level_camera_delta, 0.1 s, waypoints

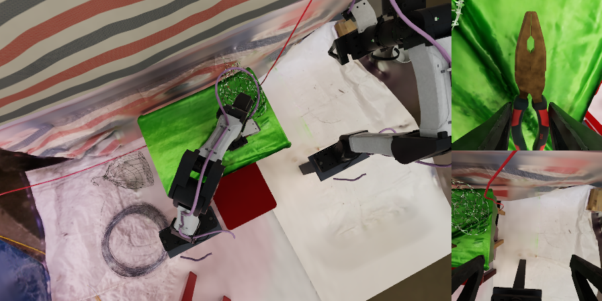R 337 648 413, -22 90 38, 88 1 48, 89. L 26 924 197, 4 100 -7, 47 -8 -88, 37. Camera 1387, 0 99 17, 100 0 0

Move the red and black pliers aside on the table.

R501496503504501501501 L532485507506495505463
